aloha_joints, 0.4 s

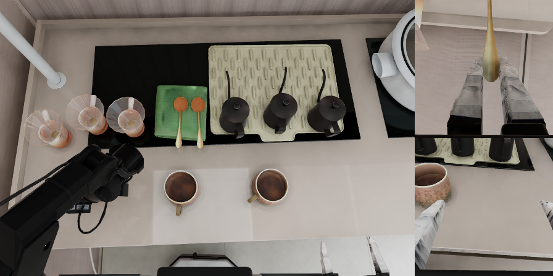R joints 0 2 -2 2 4 -3, 130 -322 136, 98 7 -17, 7 -100 4, 101. L joints -31 107 -82 81 41 48, 253 312 139, 8 69 -72, -99 0 -11, 17. Camera 154 -1 853, 30 -1 -95, 0 -100 1
[-0.549, 1.861, -1.426, 1.415, 0.723, 0.829, 0.16, -0.003, 0.032, -0.032, 0.040, 0.067, -0.045, 1.00]

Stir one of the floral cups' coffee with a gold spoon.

[-0.555, 1.955, -1.576, 1.470, 0.715, 0.835, 0.00, -0.003, 0.032, -0.032, 0.040, 0.067, -0.045, 1.00]
